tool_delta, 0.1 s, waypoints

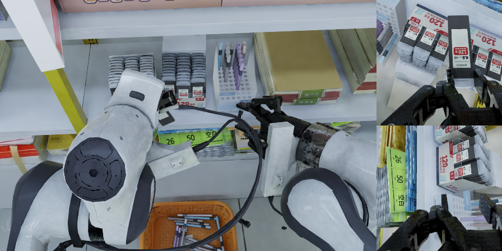R 117 611 400, -62 44 65, 0 -83 55, 46. L -81 558 403, 6 66 75, -91 35 -24, 32. Camera 718, 0 85 52, 100 0 0

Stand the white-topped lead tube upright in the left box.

R500499500499501501499 L493507498497497510468
